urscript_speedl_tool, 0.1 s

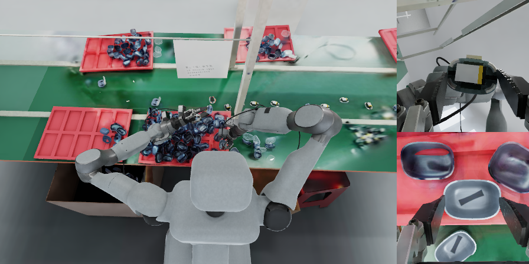R 140 1191 554, -27 96 3, 15 1 99, 62. L 42 908 602, 90 -41 16, -38 -90 -20, 53. Camera 1247, 0 88 47, 100 0 0

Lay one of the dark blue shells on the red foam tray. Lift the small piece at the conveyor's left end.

speedl(in_tool([0.000, -0.001, 0.023, 0.00, 0.00, 0.00]), a=5) # right
rq_move(136) # right
speedl(in_tool([0.000, 0.000, 0.000, 0.00, 0.00, 0.00]), a=5) # left
rq_move(156) # left
